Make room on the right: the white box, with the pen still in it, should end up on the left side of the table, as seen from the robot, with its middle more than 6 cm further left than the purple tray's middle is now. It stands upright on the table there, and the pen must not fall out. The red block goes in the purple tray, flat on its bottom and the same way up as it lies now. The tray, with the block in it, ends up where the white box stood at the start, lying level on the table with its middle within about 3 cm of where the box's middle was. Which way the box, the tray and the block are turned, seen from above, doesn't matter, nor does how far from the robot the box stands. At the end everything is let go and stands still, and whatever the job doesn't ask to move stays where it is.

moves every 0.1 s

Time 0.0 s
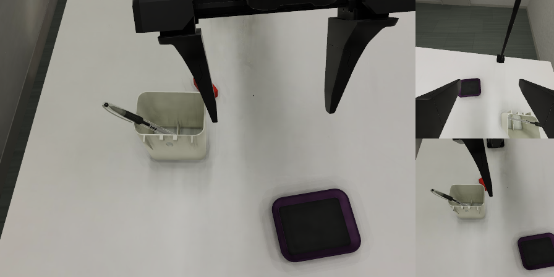C568 R511568281505566425400501495087

R489526505510502502500
R466578523532506504500
R452612548550509503500
R463591553544507500500
R484540529521503499500
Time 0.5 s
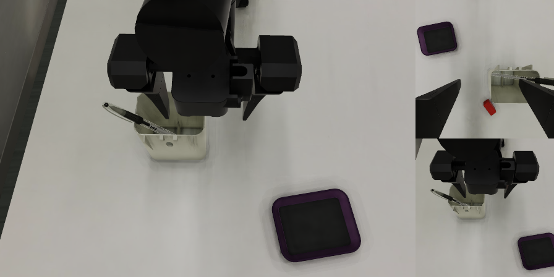C568 R496602297498595468400499504087

R497507506504501499500
hold
hold
hold
hold
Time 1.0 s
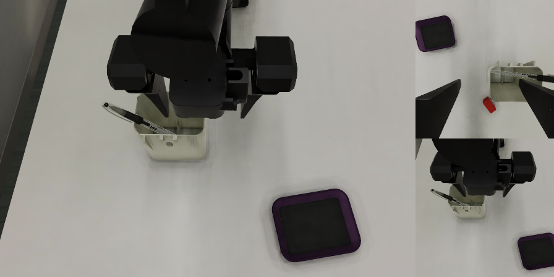C568 R496604298499596471400500504087

R500505500500500500460
R500512501500500500460
R500515502500500500460
R500514502500500500477
R500512501
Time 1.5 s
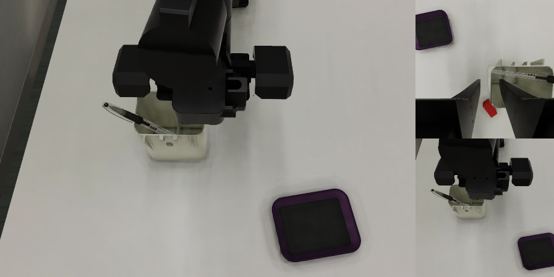C568 R496610299499596471400500504028

R500511501
R500508501501500500486
R500505500501500500487
R500503500500500500485
R500501500500500500492
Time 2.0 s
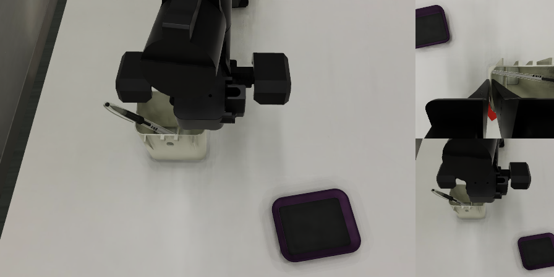C568 R496612299499596471400500505002

hold
hold
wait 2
R500495500
R500489501
R500484500
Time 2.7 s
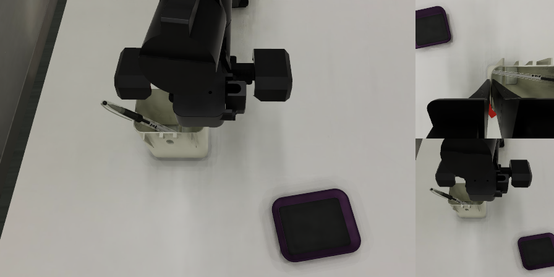C568 R496610299499596472400500504001

R500484499
R500484499
R500486499
R500492500
R500497500
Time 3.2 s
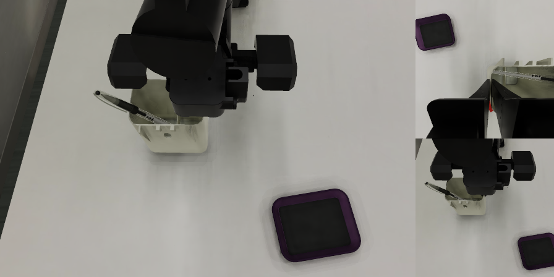C568 R496604299499596472400500504001

hold
hold
R505499499499497501500
R518499497500489501500
R535500496501477501500
R552499497501466500500
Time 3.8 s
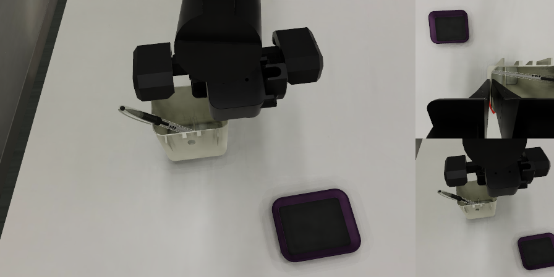C568 R503604298502596472401499490001

R565499501501458500500
R573500508501453501500
R577500516500450501500
R576500525499449501500
R571499531499451500500
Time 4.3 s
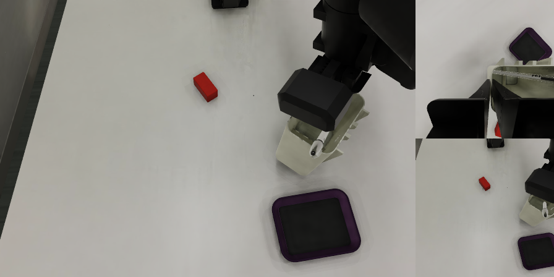C568 R539604305521596483439499421001

R562499535499455500500
R550499534500462499500
R537500529500471499500
R522500518500483499500
R508500507499493500500
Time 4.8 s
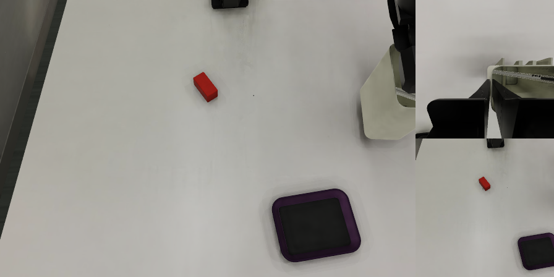C568 R562604320528596498495499400001

hold
hold
hold
hold
R500505499
R500512500
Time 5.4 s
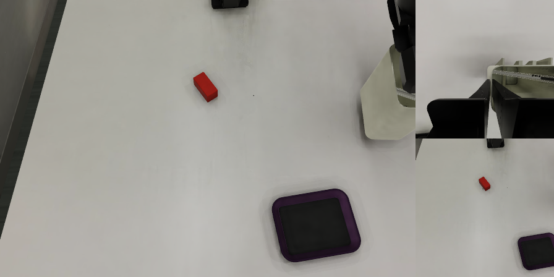C568 R562605320528596498495499400001

R500515500
R500515500
R501512500
R500510500
R500506500
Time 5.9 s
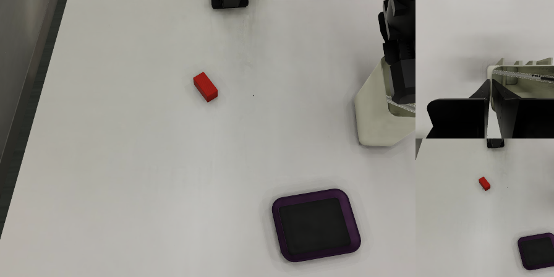C568 R562611320528596497495499400001

R500503500500500500519
R500501500500500500519
R500500500500500500515
hold
hold
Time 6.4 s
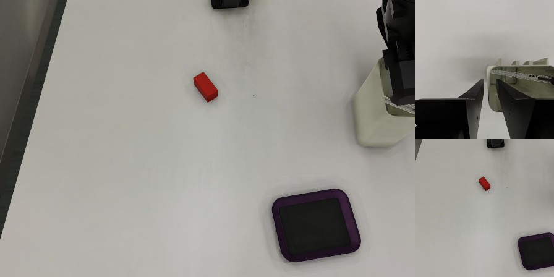C568 R562612320528596497495499400019

hold
hold
hold
R500494500500500500533
R500488500500500500533
R500485500500500500519
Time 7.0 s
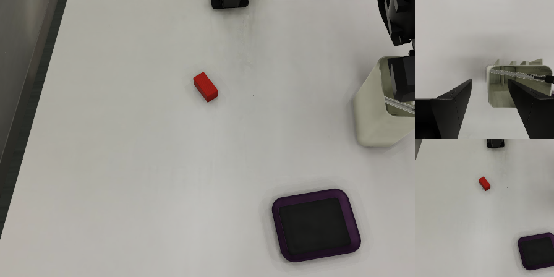C568 R562610320528596498495499400053

R500485500
R500490500
R500490500
R500487500
R501484499
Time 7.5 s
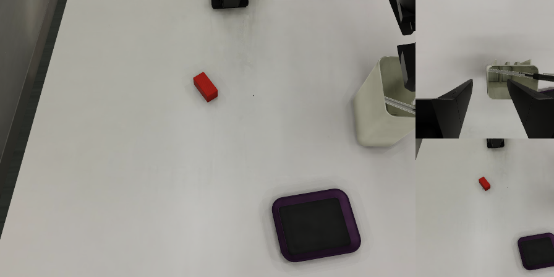C568 R562603320528596497495499400051

R501485499
R500490500
R500496500
hold
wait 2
R496501498500502500500
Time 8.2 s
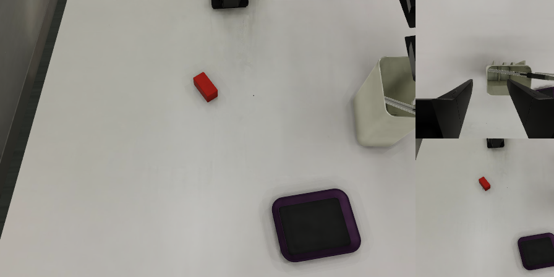C568 R562599320528596497495499400051

R487505493500506502500
R473512486501511503500
R459517483501516504500
R447522482501520505500
R438525486502523506500
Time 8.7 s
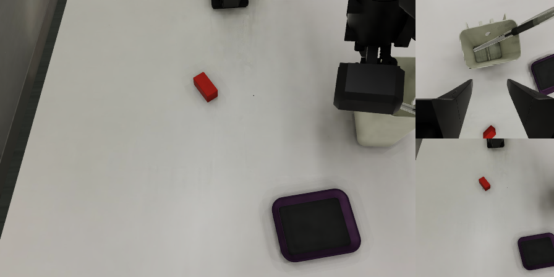C568 R547606314523597493475499403051

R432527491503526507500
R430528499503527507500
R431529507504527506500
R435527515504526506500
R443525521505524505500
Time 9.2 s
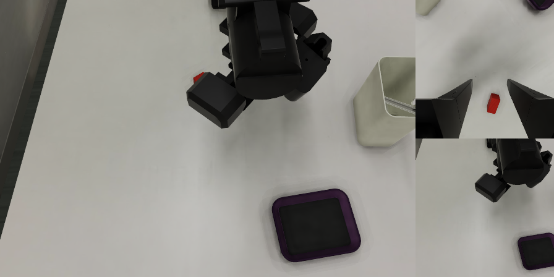C568 R510620315507600493432499427051

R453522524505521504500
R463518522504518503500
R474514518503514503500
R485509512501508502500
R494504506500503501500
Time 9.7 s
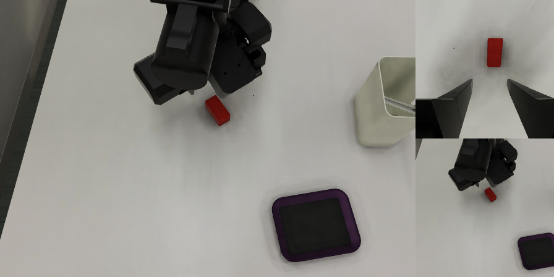C568 R496627323500600497416499446051

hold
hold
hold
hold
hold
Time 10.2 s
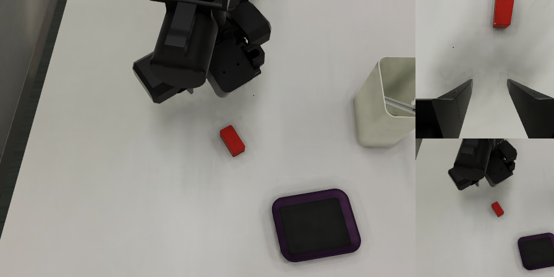C568 R496628324500600497416498446051

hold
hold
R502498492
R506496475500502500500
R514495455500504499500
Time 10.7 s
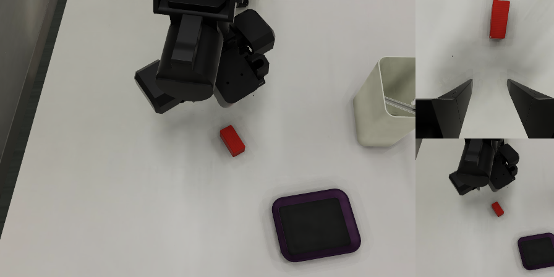C568 R497627317500600497415499447051

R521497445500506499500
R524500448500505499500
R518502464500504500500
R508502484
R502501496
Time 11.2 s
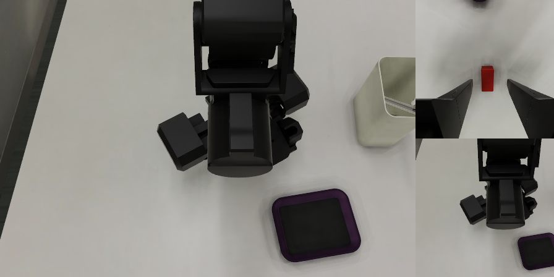C568 R505627300501600497412499453051

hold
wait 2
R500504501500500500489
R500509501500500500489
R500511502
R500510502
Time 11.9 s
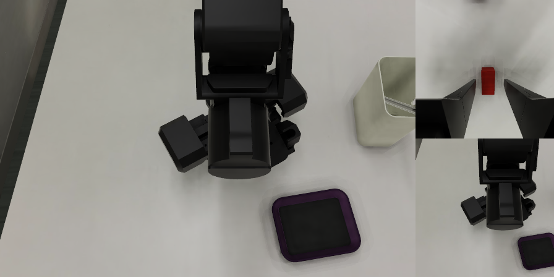C568 R505630300501600497412499453041

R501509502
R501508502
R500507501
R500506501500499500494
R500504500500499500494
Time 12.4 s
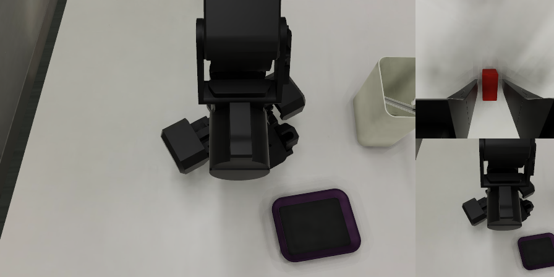C568 R505633300501600497412499452036

R500503500500500500465
R500501501500500500469
R500500501500500500481
R500500501500500500485
R500501500500500500485
R500501500500500500485
R500495501
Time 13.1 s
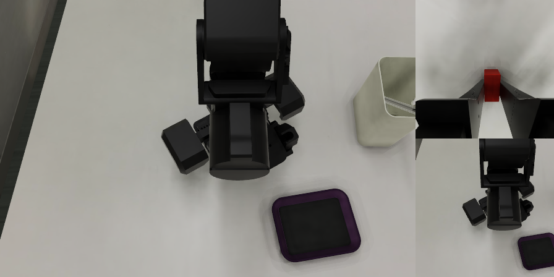C568 R505634301501600497412499452016

R500489501
R500484499
R500488499
R500494498
R500498499
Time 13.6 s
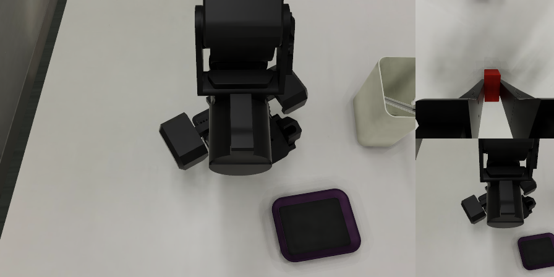C568 R505629301501600497412499452016

R500498499
R500498498
hold
hold
hold
R501499497500501500490
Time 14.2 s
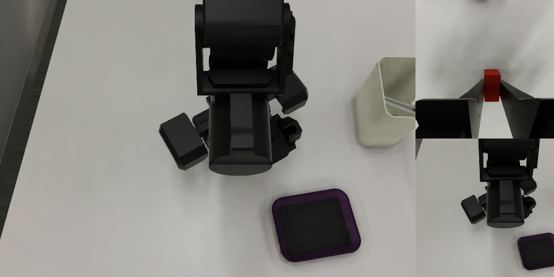C568 R505629300501600497412499452016

R506497489500503499490
R512495477500506499490
R519493468500509499490
R525493463500511500490
R531493460500512499490
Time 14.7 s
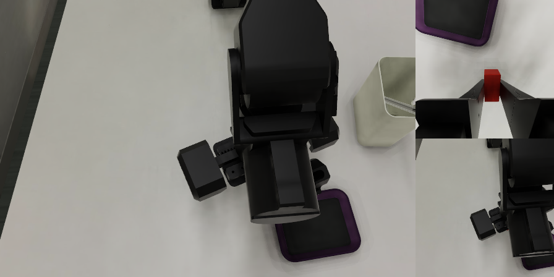C568 R514626287501600497407500464016

R534496460500512499490
R536498463500512499490
R535500469500511500490
R532502476501510499490
R525502482501508499490
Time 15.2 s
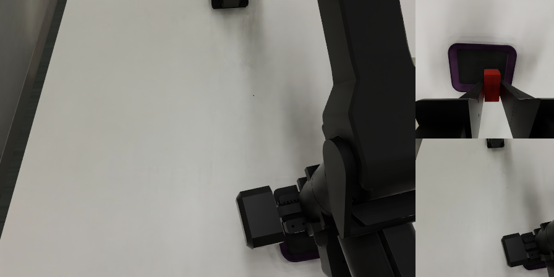C568 R530626271501600498402500482016

R516502489500505500490
R507501496
hold
hold
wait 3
R500504500
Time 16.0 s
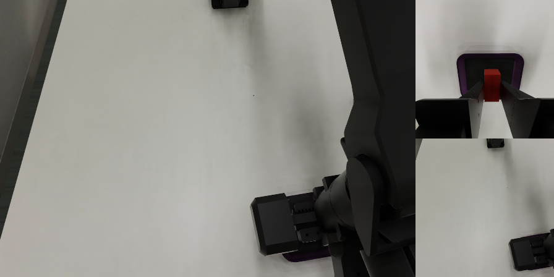C568 R533627269501600498401500485016

R501508502
R501511502
R501510501
R500507501
R499506501
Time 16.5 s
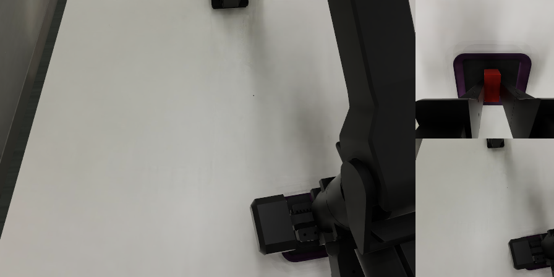C568 R533631269501600498401500485016

R500505500
R500503500501500500514
R500501500500500500513
R500501501500500500513
R500501501
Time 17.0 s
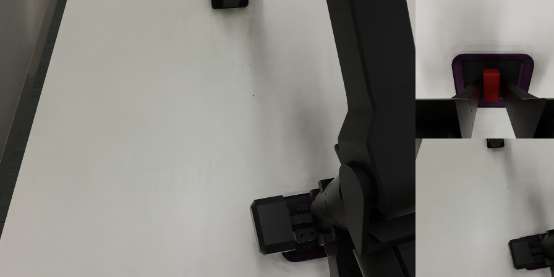C568 R533632269501600498401500485029

R500500500
R499500499
hold
R499494501500500500505
R500488501500500500505
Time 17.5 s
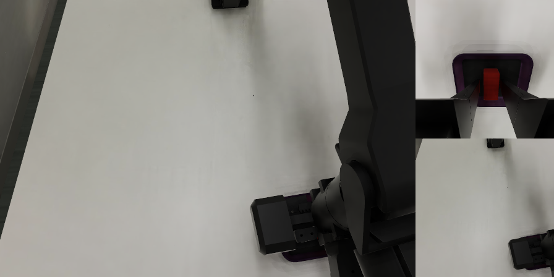C568 R533632269500600498401500485030

R501484500
R500485499
R500492499
R500497499
hold
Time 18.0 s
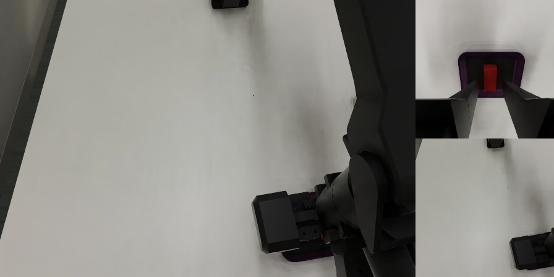C568 R533626269500600498401500485033

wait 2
R496501500501500497500
R488504499504500491500
R477505498507499483500
R471503496506499477500
R469500495503500475500
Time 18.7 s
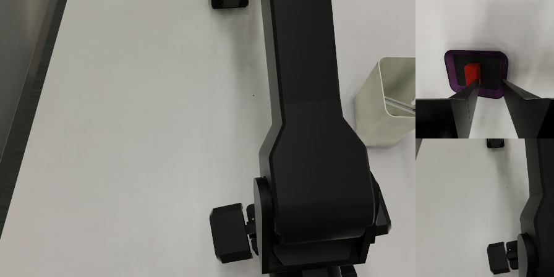C568 R525627269521598505403521486033

R473498495500500478500
R482497497499500485500
R493498498499500493500
hold
hold
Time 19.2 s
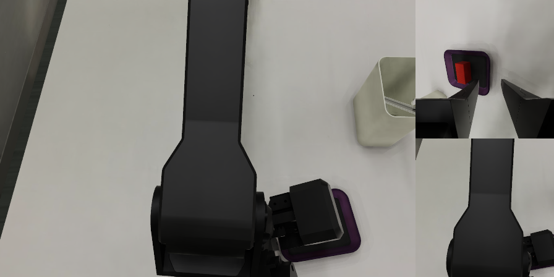C568 R518626267542591504410542486033

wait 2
R502504500500500500487
R504509501500500500487
R506511502
R505510502
R504508501
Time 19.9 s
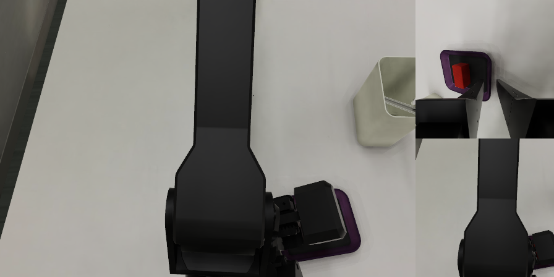C568 R520630267542591504410542486019

R504508501
R503505501
R502504501
R502504501
R502504500
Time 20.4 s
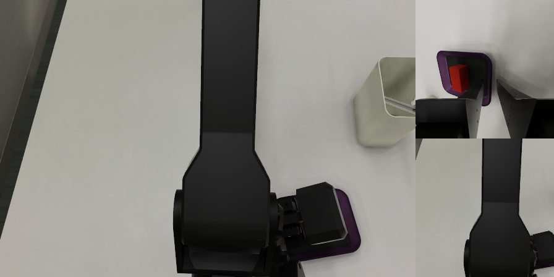C568 R521632268542591504410542486019

R502503501
R500501500501501500481
R500501500500500500481
R500500500500500500494
hold
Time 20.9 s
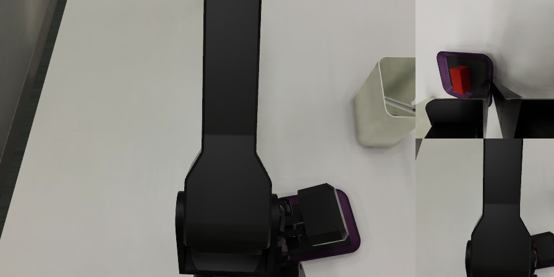C568 R521633268542591504410542487002

hold
hold
R500494500
R500488501
R500485499
R500486499
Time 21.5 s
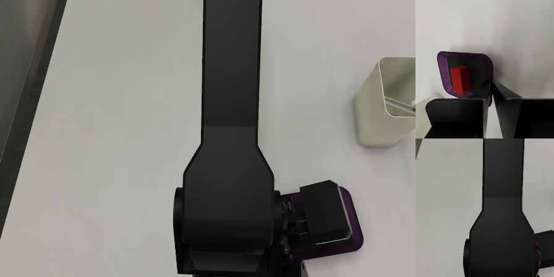C568 R521629268542591504410542487002

R500492500
R501496500
hold
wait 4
R491501502
R469502508500500501499
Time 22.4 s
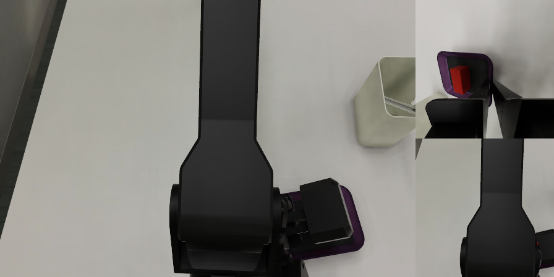C568 R519627268542591504410542487002

R443503519500500502499
R424504532500501503499
R419505544
R424504552
R437503554
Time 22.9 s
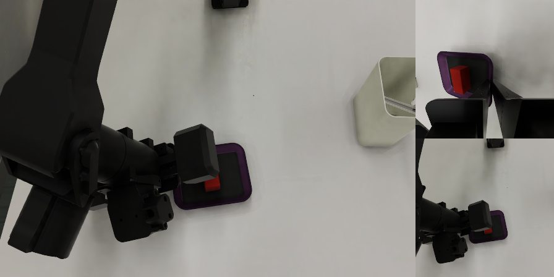C568 R483629287540592503409540488002

R456502547500499499499
R475501531
R491501513
R499500503
R500500500
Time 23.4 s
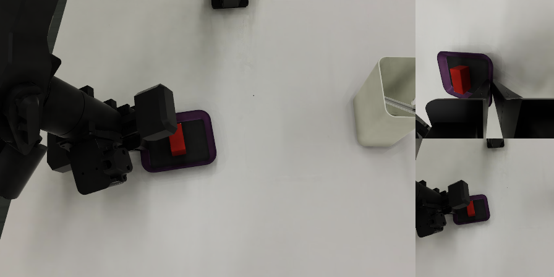C568 R474629298541591503410541487002

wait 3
R500506500
R500510500
R500510500
R500506500
R500502500500499499514
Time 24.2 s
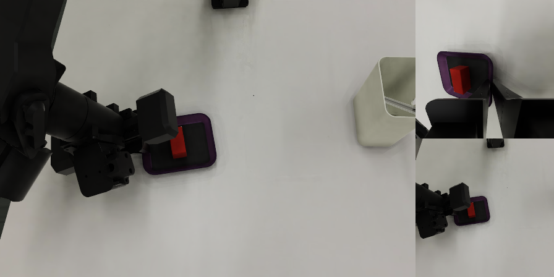C568 R474632298541591503410541487003

R500502500500499500514
R500501500501500500513
hold
hold
hold
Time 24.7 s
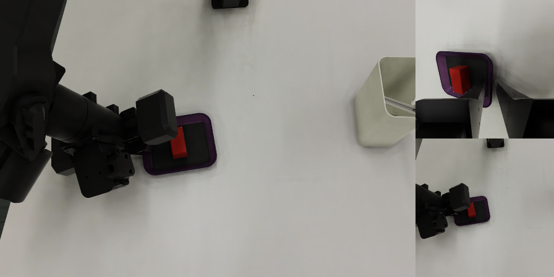C568 R474632298541591503410541486016

hold
R497495500500500500507
R495489500500500500507
R496490500
R497489499499500500540
R498487500500500500540
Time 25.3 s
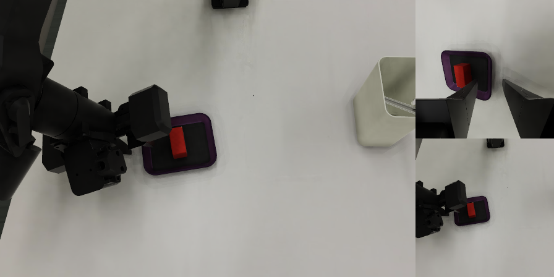C568 R472628297541591503410541487048

R498484499500500500528
R498485500500500500507
R498485500
R498485500
R498485499
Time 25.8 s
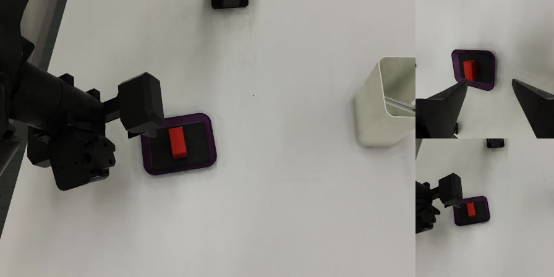C568 R471621297541591503410541487066

R498487500
R500493500
hold
hold
hold
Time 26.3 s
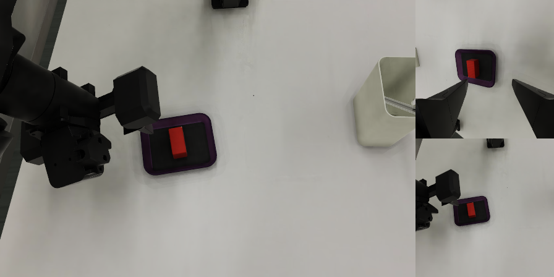C568 R471618297541591503410541487066

hold
hold
hold
hold
hold
